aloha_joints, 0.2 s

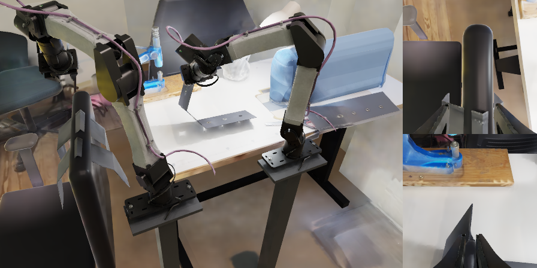R joints 47 88 64 -26 36 34, 340 -9 197, 78 -2 -62, -1 -100 2, 8. L joints 30 103 113 -80 16 36, 363 388 277, 42 -7 -90, -15 -99 1, 37. Camera -612 381 802, 69 -32 -65, -41 -91 0
[0.530, 1.804, 1.970, -1.389, 0.281, 0.622, 0.41, 0.824, 1.538, 1.110, -0.449, 0.627, 0.591, 0.09]

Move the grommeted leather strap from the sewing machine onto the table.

[0.530, 1.804, 1.970, -1.389, 0.281, 0.622, 0.43, 0.884, 1.670, 1.107, -0.334, 0.751, 0.677, 0.00]
